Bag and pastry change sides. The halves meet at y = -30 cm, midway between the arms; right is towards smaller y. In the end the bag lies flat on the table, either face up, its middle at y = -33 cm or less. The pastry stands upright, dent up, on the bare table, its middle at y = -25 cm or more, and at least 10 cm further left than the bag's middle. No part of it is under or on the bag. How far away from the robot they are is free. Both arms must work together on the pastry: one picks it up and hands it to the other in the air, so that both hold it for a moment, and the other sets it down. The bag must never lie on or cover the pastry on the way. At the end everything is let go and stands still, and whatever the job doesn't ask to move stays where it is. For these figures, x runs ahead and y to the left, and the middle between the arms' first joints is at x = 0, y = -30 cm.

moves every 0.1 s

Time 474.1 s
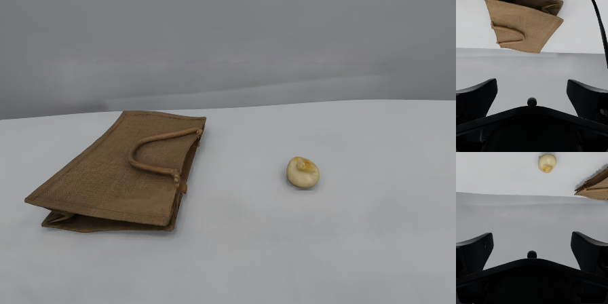C539 R564516272484551584401496483100 L423518273502552585400504500100

R496505508495502506500 L503504513494497495500
R492509516490504512500 L507508526488495490500
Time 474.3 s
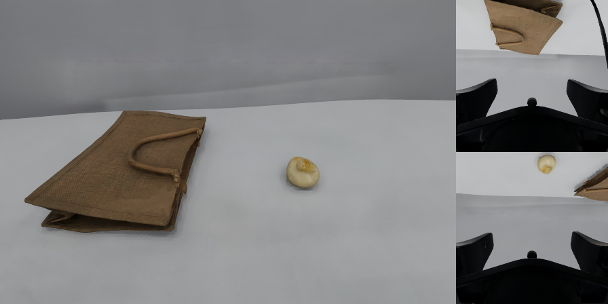C539 R563517273483553583401494484100 L423519274501555583400505498100

R489512523486506517500 L508510538485493486500
R488512526486507518500 L509510543485491483500
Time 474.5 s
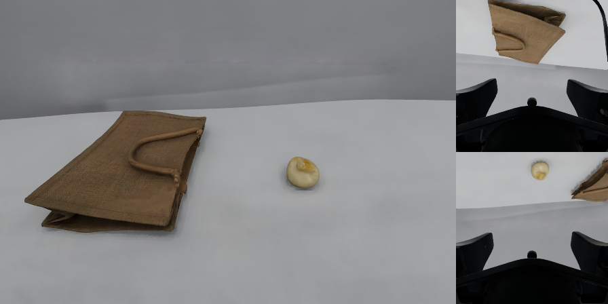C539 R561520277480558579402483488100 L424522280502564577401512493100

R491508519491506513500 L506506532491493487500
R492508519491506512500 L504505532492493487494
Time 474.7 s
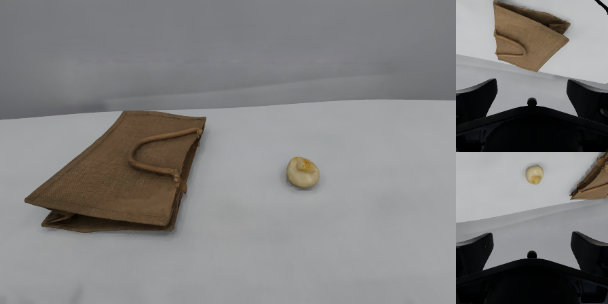C539 R560521280479561576403475493100 L425524285504569572402518488099

R491509521489506513500 L503505537491492486494
R493508519491505511500 L502503533493494488500
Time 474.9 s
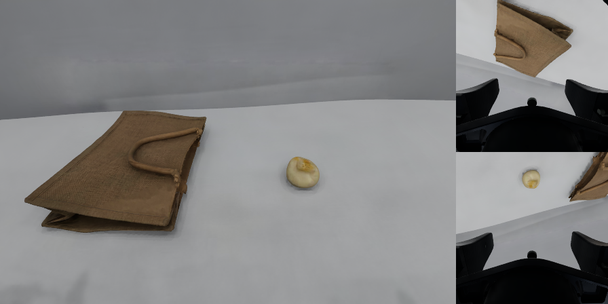C539 R559523282476565573405468497100 L426526290505574568405524482095

R493508520491506511500 L500505535494493488500
R493510521490508512500 L498507538493492488500
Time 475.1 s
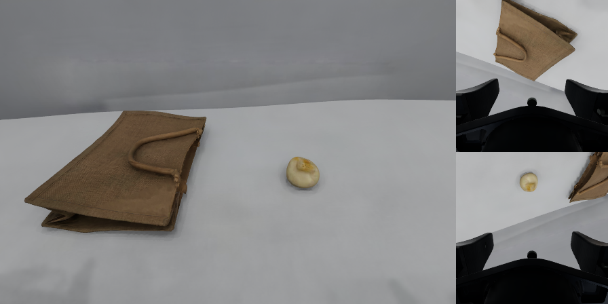C539 R557524285474567570407463502100 L426527295508576564407528477095

R494509519491508511500 L498506535493493489500
R493510520490508511500 L496507537493492489495
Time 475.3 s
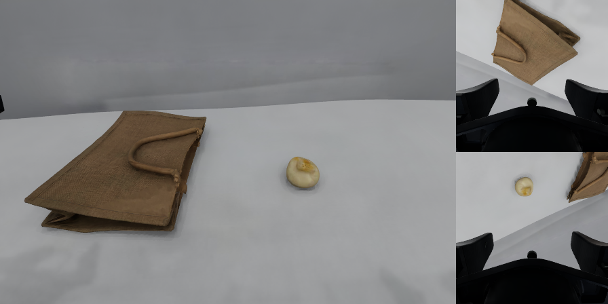C539 R556525288472569567411456508100 L425529301510579560409532472094

R495512522489508510500 L494510539492490488495
R496511520491507509500 L494510535493491489500
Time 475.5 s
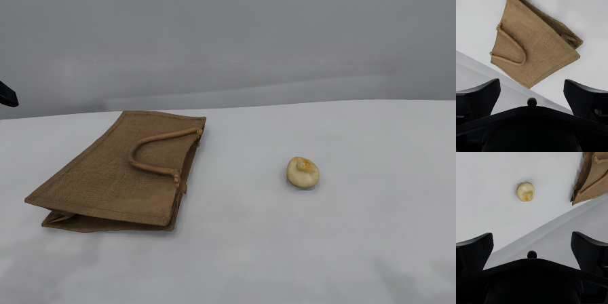C539 R555528291471572563413452515100 L424531306512582555413535466091

R494509521491508510500 L492511536493490488500
R494510522490509510500 L491514538493489487500
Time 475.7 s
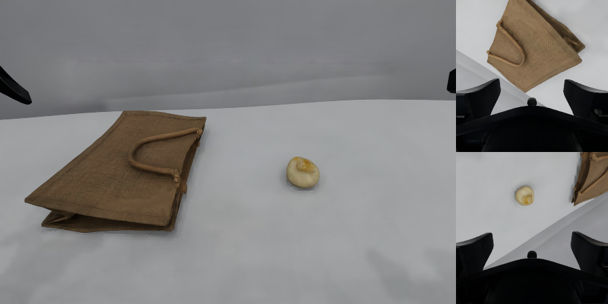C539 R554530293470574560416449521100 L423534311514585551417539460091

R495508521491509510500 L491512536494490488500
R494508522491509510500 L489514536493490489495
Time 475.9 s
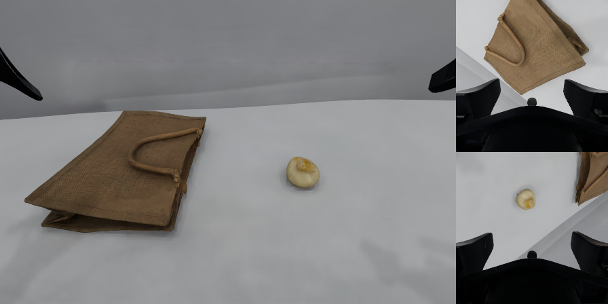C539 R554532296469576557421446529100 L422537317517586548422542453090

R493509523491509510500 L487516537493489488495
R495509522491509509500 L488516534493489489500
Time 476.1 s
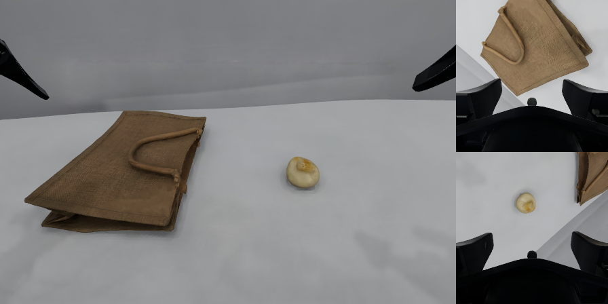C539 R552534299467578554425444536100 L419540322519587545427543447087

R495510523491510509500 L487518533493489488500
R495511523490510510500 L486520533492488488500
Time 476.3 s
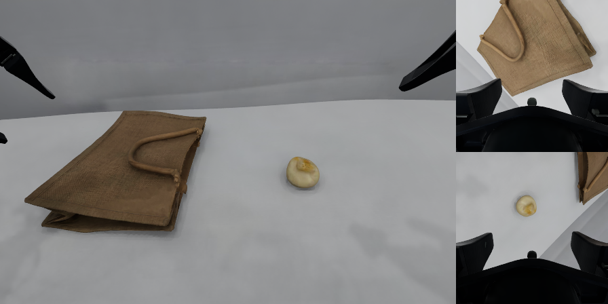C539 R552536302466579550430443542100 L417543328521588543433545441087

R496511522491510509500 L486519530493489488500
R496511523491510509500 L486521528492489488500
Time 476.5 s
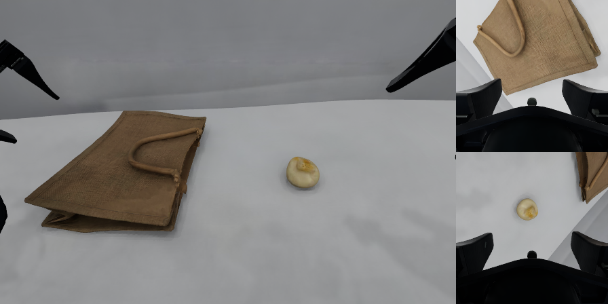C539 R551539305464581547435443550100 L414546333524588541439546436087

R496513523490511509500 L485523528491489487500
R497512522491511508500 L486522526492489487500
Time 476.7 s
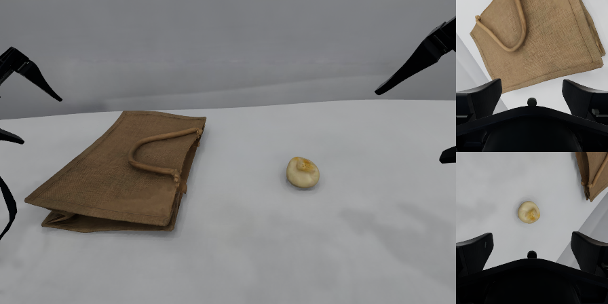C539 R550542308463582544440443557100 L411550338526589538446546430087

R497513522490512508500 L485524524491489487494
R497515523490512508500 L484525524491488487494
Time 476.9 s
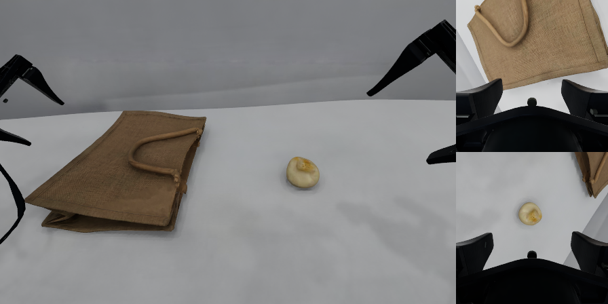C539 R549544311462583541446444563100 L408554342529589536453546425083

R498514522490511507500 L485523522492489488500
R498515522490512507500 L484525521492488487500
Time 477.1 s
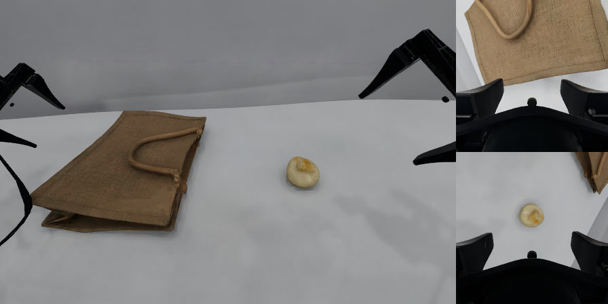C539 R549547314461584538452446570100 L405559346532589534461545420082

R498516522489512507500 L483526521492488487500
R498516520490512507500 L484525519492489488500
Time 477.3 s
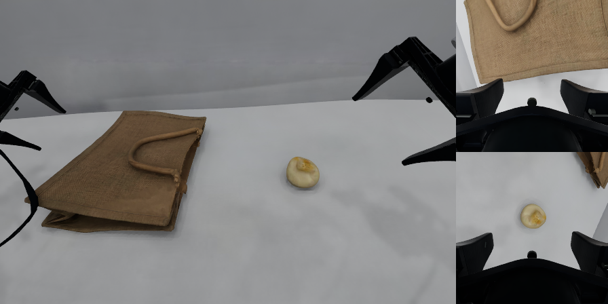C539 R548549317460585535459449576100 L401563349535588532468543416082

R498517520490512507500 L484526518492488487500
R498518521489513507500 L483528517492488487500
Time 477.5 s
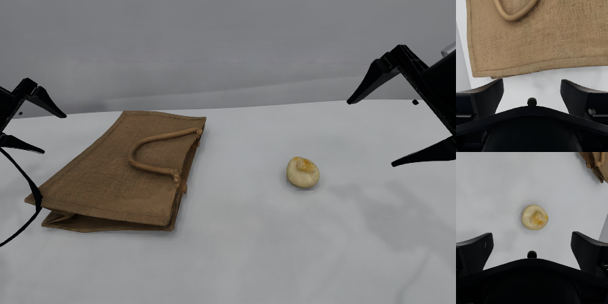C539 R547552320459585532465453581100 L398568352538587531476541412082

R499517520490512506500 L484525515493489488500
R499518520489513506500 L483527514492488487494
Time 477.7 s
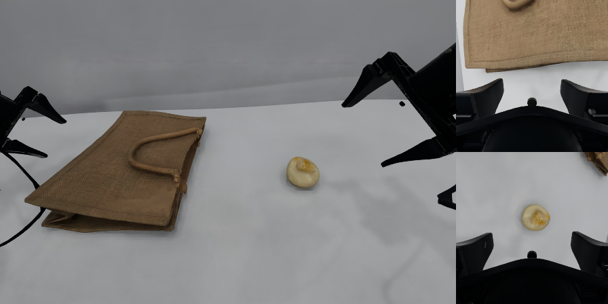C539 R547555323458586530472457586100 L395573355541586530484539409081

R499520519488513506500 L482529514492487487494
R499518517489512505500 L484526511492488488500
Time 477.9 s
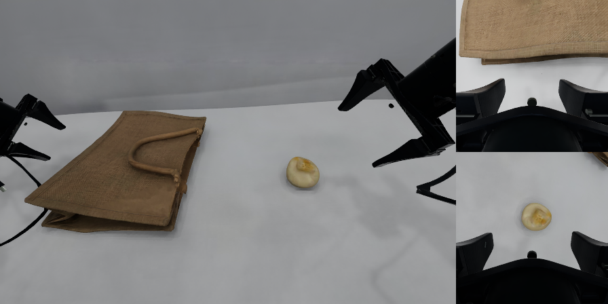C539 R547559326458587527479462590100 L391578357544585529493536407077

R499521518488513506500 L492516506495492491500
R498525520486515506500 L499505502497496494500
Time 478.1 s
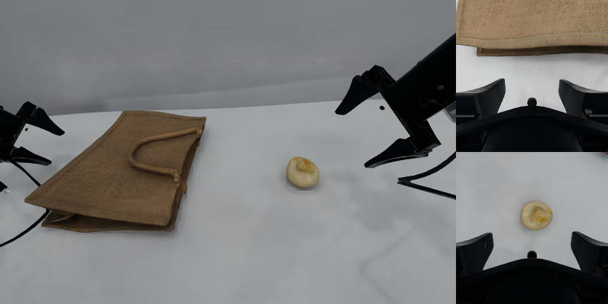C539 R547562329458587525486467593100 L389581357546584529499533405077

R498529521484517507500 L502499501499499497500
R497531520483518507500 L504498501
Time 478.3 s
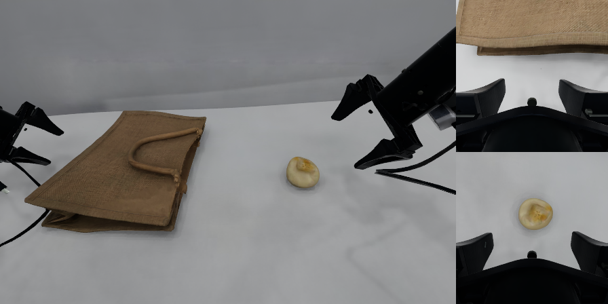C539 R547567332458588522496474597100 L389581358546584529499533405077

R498521512487513505500 L504499501
R498519510488512505500 L504499501
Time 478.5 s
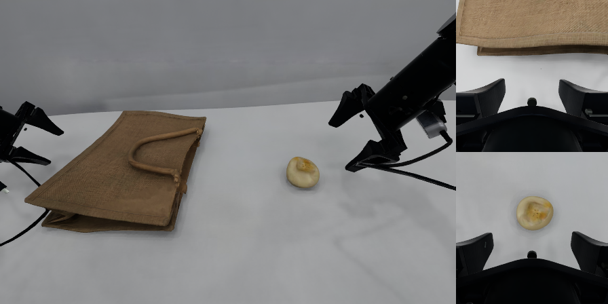C539 R547571335457588519505481598100 L389581358546584529499533405077

R498518510489511504500 L504499501
R499519510489510504500 L503500501
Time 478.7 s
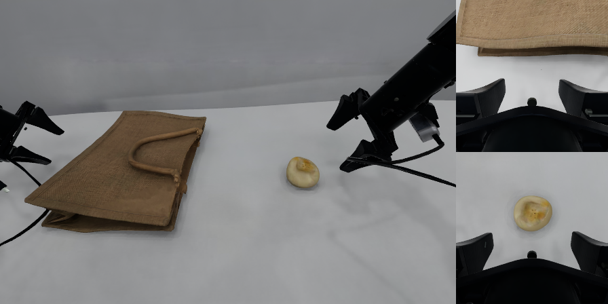C539 R546574337456588517511486598100 L389581358547584528500532405077

R500514505492507503500 L502500500
R500512503493506502500
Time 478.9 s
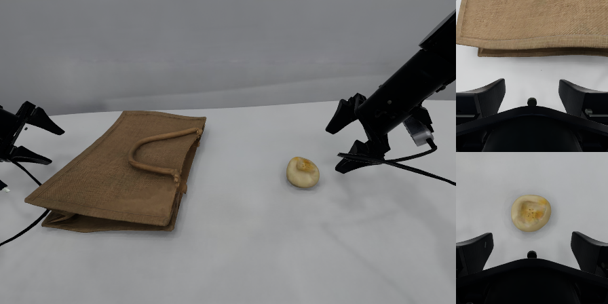C539 R546576338456588516516490598100 L389581358547584528500532405077

R500512503493505502500
R500511504493505502500
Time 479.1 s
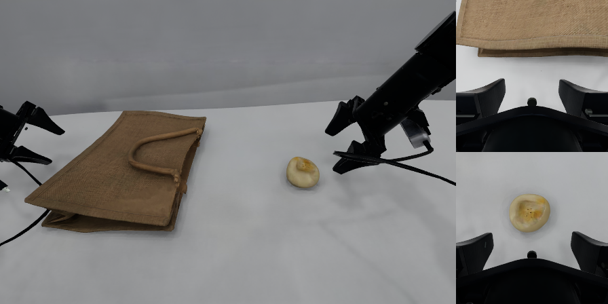C539 R546577339456588515520493598100 L389581358547583528500532405077

R500511503493504502500
R501510502494504501500
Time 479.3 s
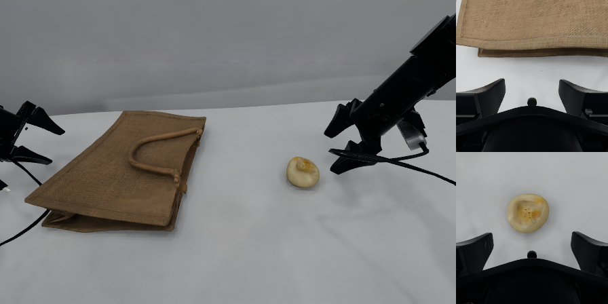C539 R546579340455588514522496597100 L390581358547583528500532405077

R501510501494504501500
R501510501494504501500
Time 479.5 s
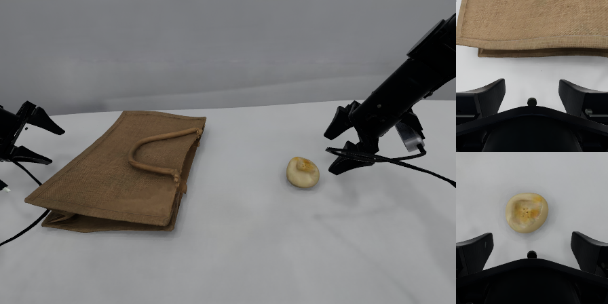C539 R546580341455588513525498597100 L390581358547583528500532405077

R501508500495502501500
R501505499496501501500
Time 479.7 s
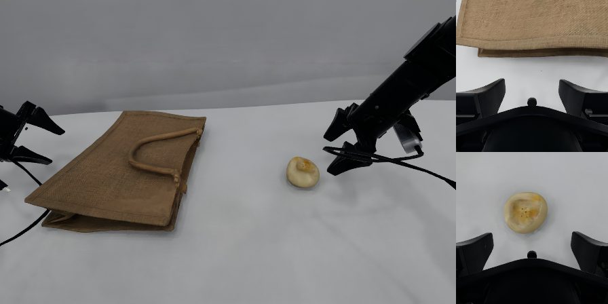C539 R546581341455589512527500596100 L390581358547583528500532405077

R501503498
R501503498
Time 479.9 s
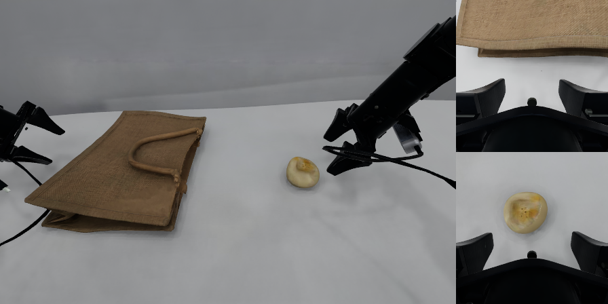C539 R546581341455588512527501596100 L390581358547583528500532405077

R501503498
R501503498
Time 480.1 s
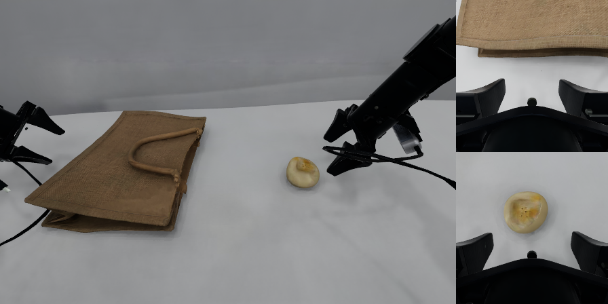C539 R546582341455588511527501596100 L390581358547583528500532405077

R501502498
hold
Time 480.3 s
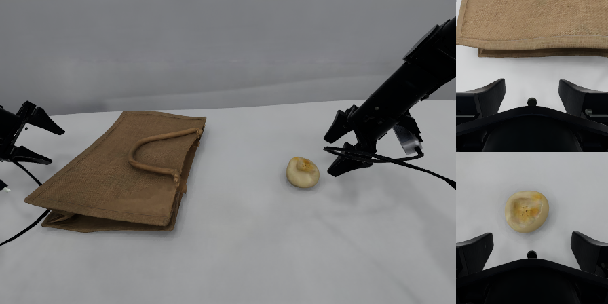C539 R546582341455588511527502596100 L390581358547583528500532405077

hold
hold
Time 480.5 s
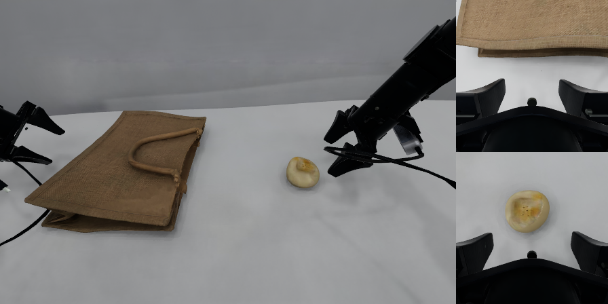C539 R546582340455588510527502596100 L390581358547583528500532405077

hold
R489509500 L504509499
R481516499 L507515498
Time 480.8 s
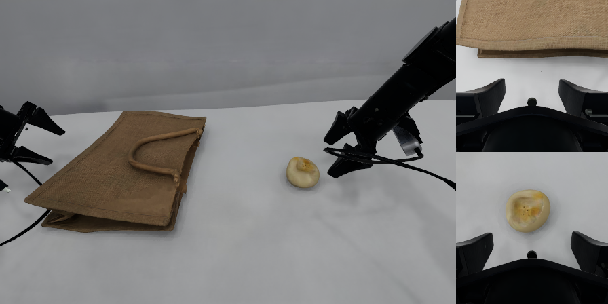C539 R546583340455589509526503596100 L390581357548583528500532405077

R477519500 L508519498
R480514501 L506518499
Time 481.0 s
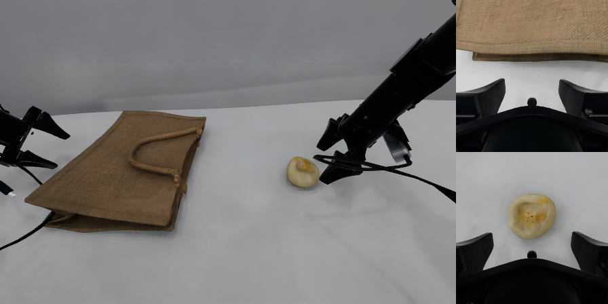C539 R542587339455589508526505596100 L392584357549583527500531405077

R485513503 L504516500
R490513504 L502514500
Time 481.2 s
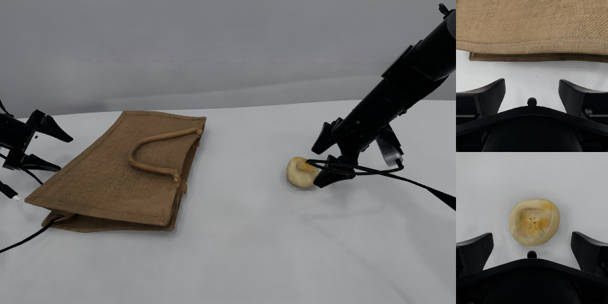C539 R540589339455589508527505596100 L393586357548583528500531405077

R492513504 L502513500
R493511504 L502512500
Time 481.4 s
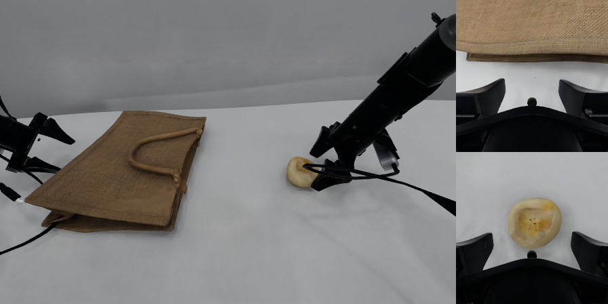C539 R539591339455589508527505596100 L394588356548583528500532405077

R493509505 L502511500
R494508505 L501510500
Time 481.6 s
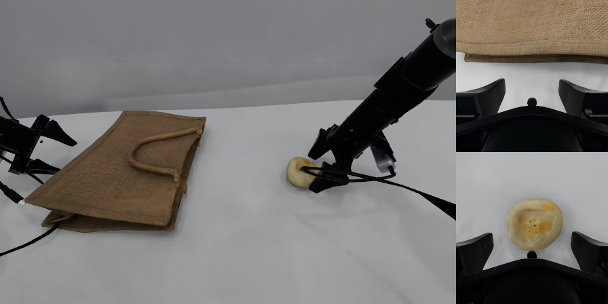C539 R539593340455589508527505596100 L394589356548583528500532405077

R494508504 L501510500
R494508504 L501510500
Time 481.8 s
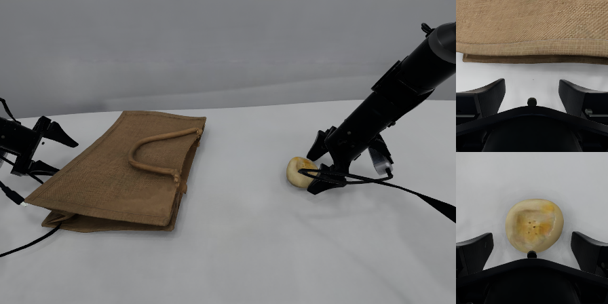C539 R538594340455589508527505596100 L395590356548583528500532405077

R495506504 L500509500
R496503504 L499507500
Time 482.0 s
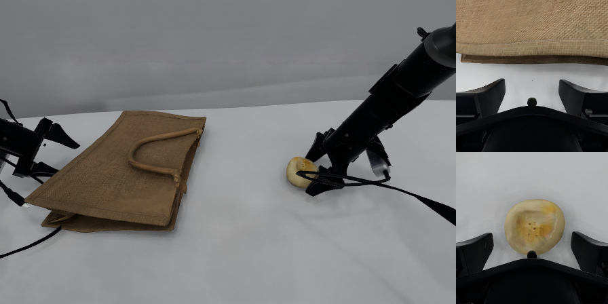C539 R538595340455589508527505596100 L395591356548583528500532405077

R497501503 L499505501
R497500503 L499504501
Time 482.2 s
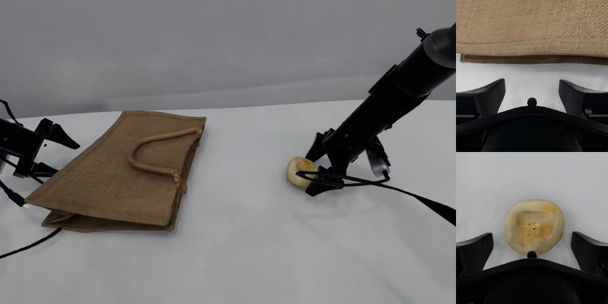C539 R538595340455589509527504596100 L395591356548583528500532405077

R497500503 L498503500
R498500502 L499503500
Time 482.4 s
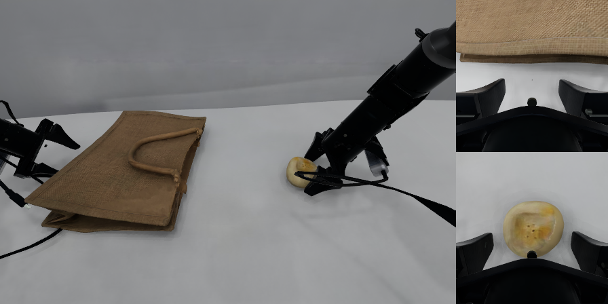C539 R537595340455589510527503596100 L395592356548583528500532405077

L499502500
hold
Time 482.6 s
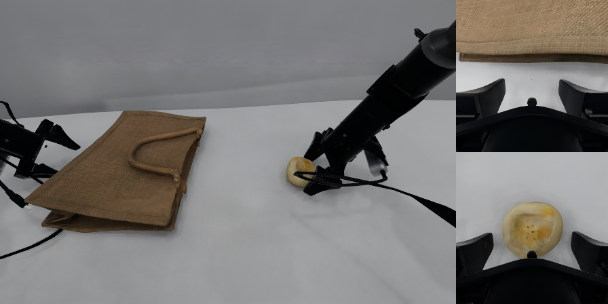C539 R537595341455589510527503596100 L395592356547583528500532405077

hold
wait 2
R500500500500500500494
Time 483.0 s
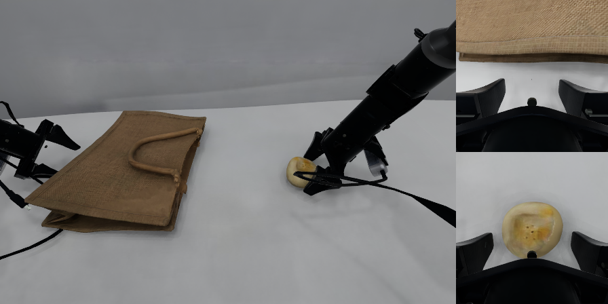C539 R537595341455589510527503596099 L395592356547583528500532405077

R500500500500500500494
R500500500500500500488
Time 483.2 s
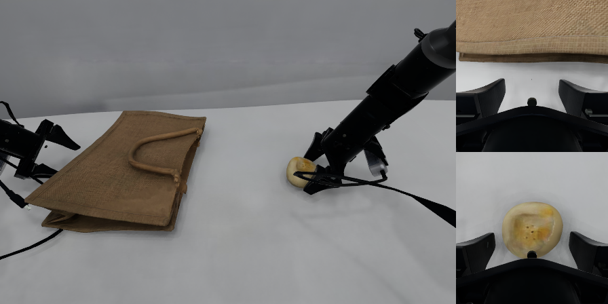C539 R537595341455589510527503596093 L395592356547583528500532405077

R500500500500500500488
R500500499500500500488
